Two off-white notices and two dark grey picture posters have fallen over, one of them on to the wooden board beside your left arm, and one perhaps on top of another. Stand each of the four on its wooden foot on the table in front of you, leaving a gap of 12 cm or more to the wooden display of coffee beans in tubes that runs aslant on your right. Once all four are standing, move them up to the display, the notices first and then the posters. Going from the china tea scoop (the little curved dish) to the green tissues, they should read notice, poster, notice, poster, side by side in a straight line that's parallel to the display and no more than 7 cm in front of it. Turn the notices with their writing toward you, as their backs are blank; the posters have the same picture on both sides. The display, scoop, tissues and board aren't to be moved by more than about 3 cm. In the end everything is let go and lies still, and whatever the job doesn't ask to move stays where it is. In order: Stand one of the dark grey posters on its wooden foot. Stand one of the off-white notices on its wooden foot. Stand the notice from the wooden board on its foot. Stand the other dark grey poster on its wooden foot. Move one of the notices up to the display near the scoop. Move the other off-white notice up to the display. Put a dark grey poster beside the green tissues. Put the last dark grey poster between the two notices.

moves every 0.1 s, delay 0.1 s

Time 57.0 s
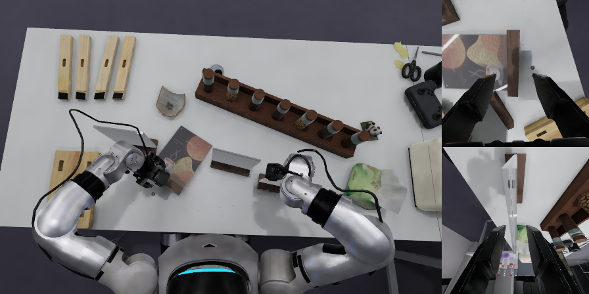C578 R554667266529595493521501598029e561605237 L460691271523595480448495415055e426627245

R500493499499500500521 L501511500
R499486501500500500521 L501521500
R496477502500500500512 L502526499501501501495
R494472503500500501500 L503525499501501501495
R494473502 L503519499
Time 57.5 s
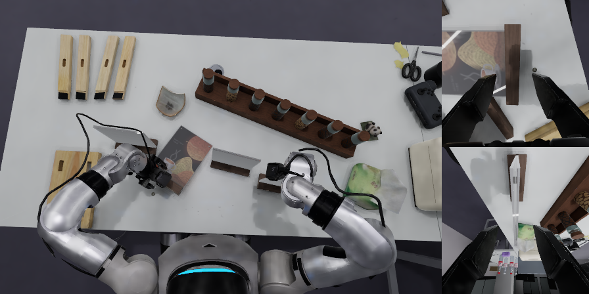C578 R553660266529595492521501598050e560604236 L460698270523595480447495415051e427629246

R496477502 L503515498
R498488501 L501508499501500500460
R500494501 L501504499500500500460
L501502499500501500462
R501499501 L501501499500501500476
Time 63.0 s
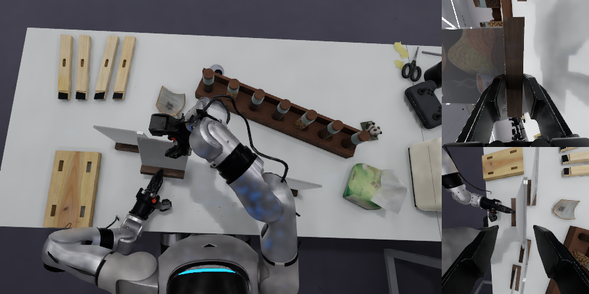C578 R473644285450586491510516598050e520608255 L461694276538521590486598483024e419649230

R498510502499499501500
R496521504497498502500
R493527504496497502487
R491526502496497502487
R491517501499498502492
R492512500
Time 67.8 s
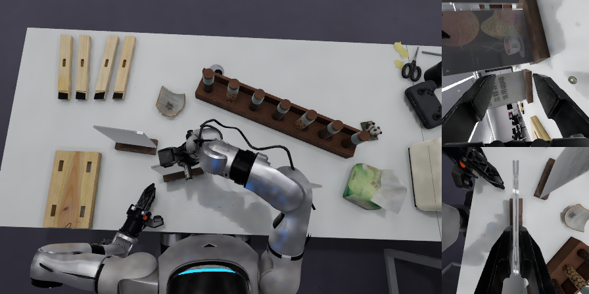C578 R477666278462592492478500597006e530611258 L457691265538520590486598484055e416645224

R500502499
hold
hold
R500502499
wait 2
R500501499499499500525
R500501499499499500525
R500500500500499499519
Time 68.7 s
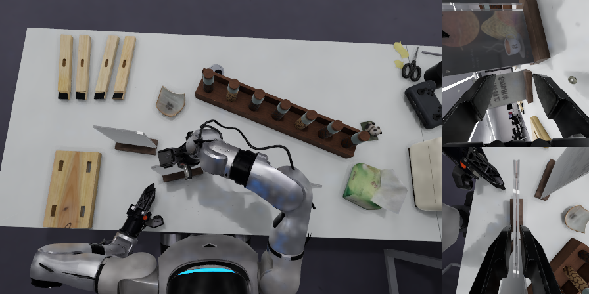C578 R477667277462592490477501597027e530611258 L457691265538520590486598484055e416645224

R501499502
R501499502
R501498502
R501498502
R505489502501501500521
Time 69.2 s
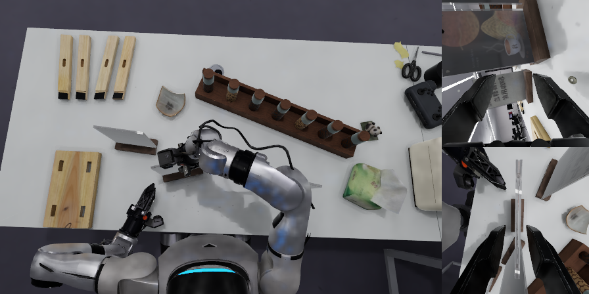C578 R477667278462592490476501597029e531610258 L457691265538520590486598484055e416645224

R509479503500501500521
R512466504500501502512
R513460504499502504500
R500467508499505510500
R485479510498507515500
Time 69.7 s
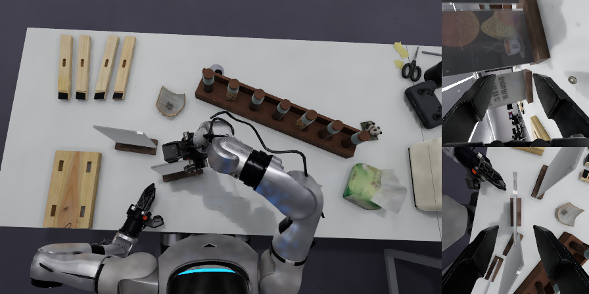C578 R481653280458590493480499598050e533608256 L457691265538520590486598484055e416645224

R472490512498509518500
R467495514498510519500
R467501516498512518500
R467504519499513518500
R469506519500513517500
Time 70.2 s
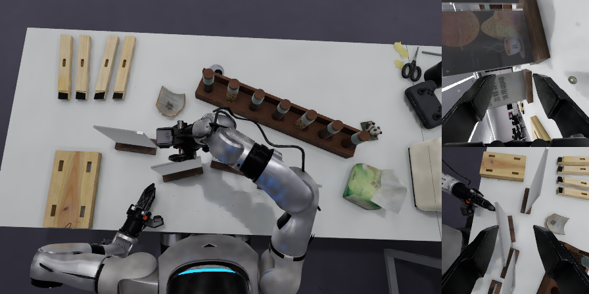C578 R468654288435576501499498600050e532613259 L457691265538520590486598484055e416645224

R472506517500511515500
R478503513500509512500
R481503509500507510500
R484503506500505508500e497515506
R486504503500503507500
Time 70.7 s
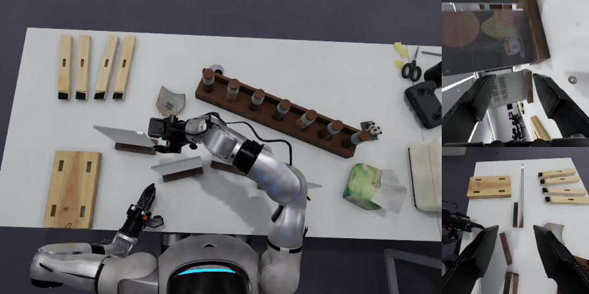C578 R460657293425566509512499599050e530619262 L457691265538520590486598484055e416645224

R488501502500502505500
R490500502501502504500
R490501501500502504500
R490502501500502504500
R490502501500502504500
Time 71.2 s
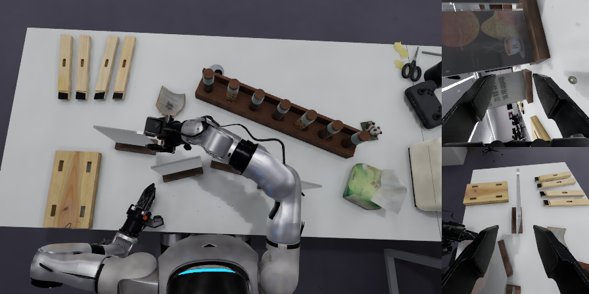C578 R458659295424563513516499599050e529623263 L457691265538520590486598484055e416645224

R492501500500501504500
R495499499499501503500
R496497497
R496497496
R496498496
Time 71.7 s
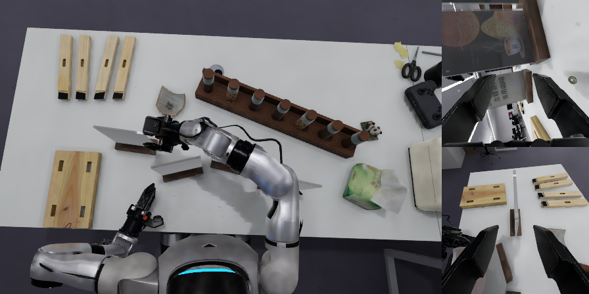C578 R457660296423562515518499598050e529624263 L457691265538520590486598484055e416645224

R496498496
R497499497
R498499498
R499500498
hold
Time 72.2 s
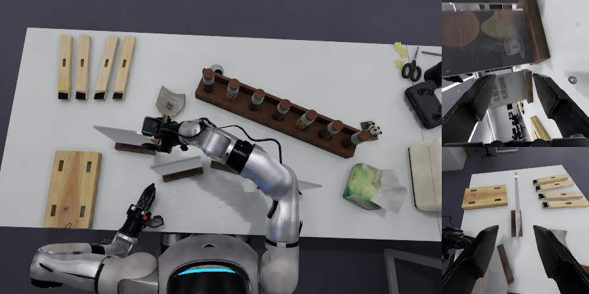C578 R456659295422561514517499598050e529624263 L457691265538520590486598484055e416645224

hold
hold
hold
R493504503501498505500
R486508506502497511500
R481510510503496516487
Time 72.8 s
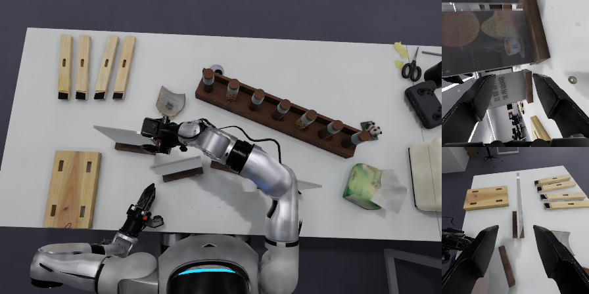C578 R453661295418557512516502599050e527627264 L457691265538520590486598484055e416645224

R480508512505496518487
R480506510505497513492
R481505508504498507500
R485504506503499502500
R490506506
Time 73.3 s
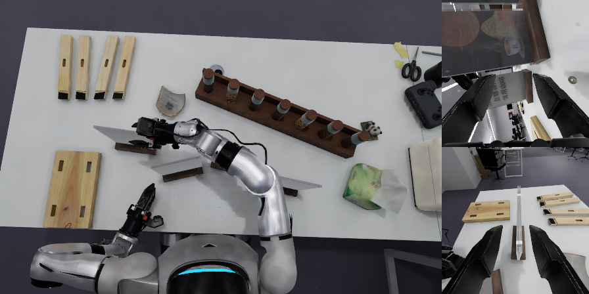C578 R444664297409541509511502599038e523636264 L457691265538520590486598484055e416645224

R497504505501501499462
R500503503501500499462
R501503501501500499476
R501503500501500499495
R501503500501500499495
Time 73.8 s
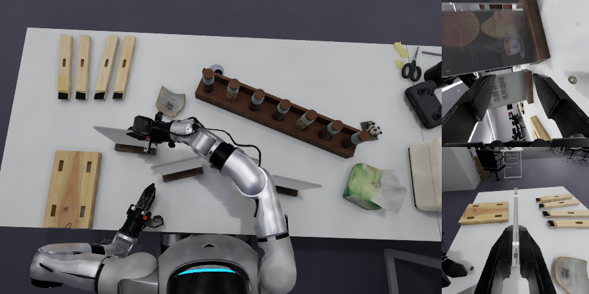C578 R443665298409540510512501599006e520637264 L457691265538520590486598484055e416645224

R501503500501500499495
R511495503499501498495
R521488505498502497495
R532484506497502496495
R533482504496502497495
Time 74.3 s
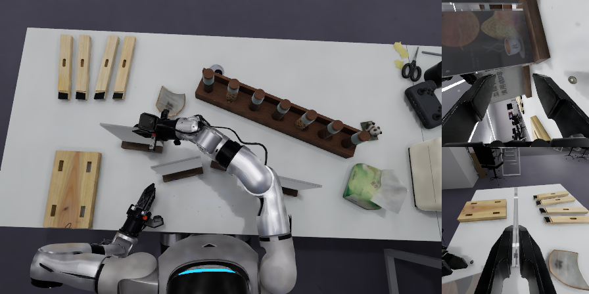C578 R451664301412545513515501599006e525635264 L457691265538520590486598484055e416645224

R531481501497501498495
R531482501497501499495
R532485501497501500495
R533487502497501500495
R534489503498501499495
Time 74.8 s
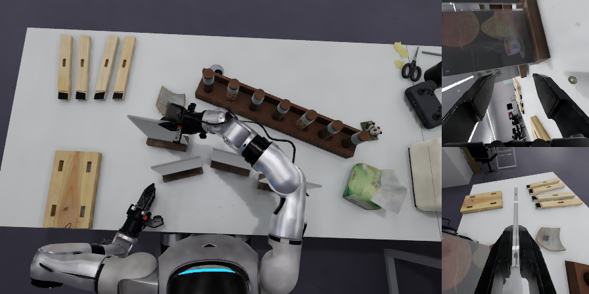C578 R468660304415550515521506598006e537630264 L457691265538520590486598484055e416645224

R536492503497501499495
R536493504498501499495e521500494
R536494506499502499495e520502494
R535493507500502499495
R535489509501502500495
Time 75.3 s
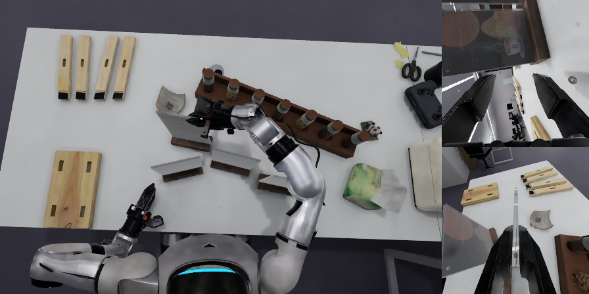C578 R487661308418555516526510596006e547630261 L457691265538520590486598484055e416645224

R533492515503504503495
R531494522506505505495
R524495521507505506495
R518493521509504506495
R513493519509504507495
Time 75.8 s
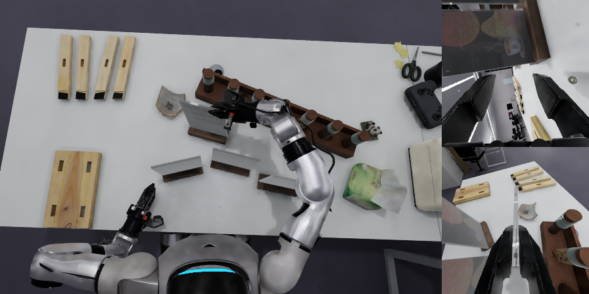C578 R498662314418551524532507595006e551632260 L457691265538520590486598484055e416645224

R509493517508504506495
R505495513507502505495
R503496510506501505495
R503497509506501504495
R502496508504501503495
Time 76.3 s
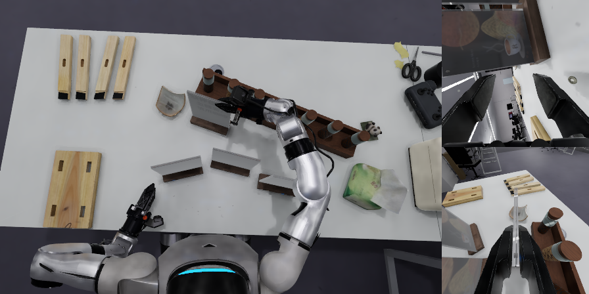C578 R502664320416544531535502593006e551636260 L457691265538520590486598484055e416645224

R500498505503501502495
R500500504502501502495
R500502502
R500504503
R499504502
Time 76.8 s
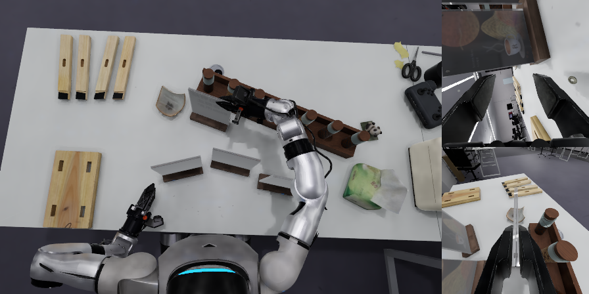C578 R502664321415541533536500593006e550637261 L457691265538520590486598484055e416645224

R499503501
hold
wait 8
R500501499500500500525
R500501499500500500525
R500499500501499500519
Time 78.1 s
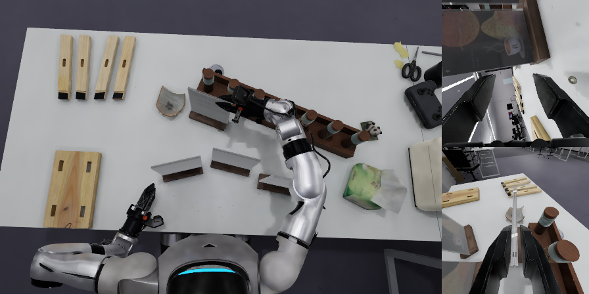C578 R502667321416543533537502593028e550638261 L457691265538520590486598484055e416645224

R500493502
R500493502
R500494501
R499497500
R510493496501500500521
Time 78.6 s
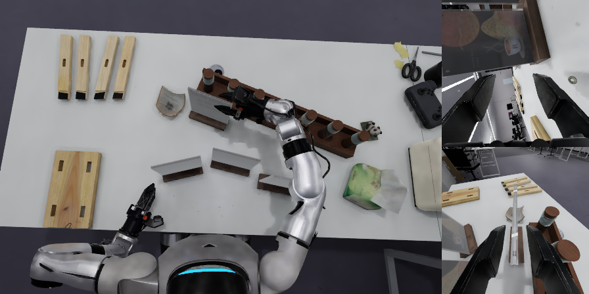C578 R502666321415542533536501593029e551637260 L457691265538520590486598484055e416645224

R522488491501500500521
R536478483499500498512
R539473476497499495500
R532474471496498491500
R523481468495497488500
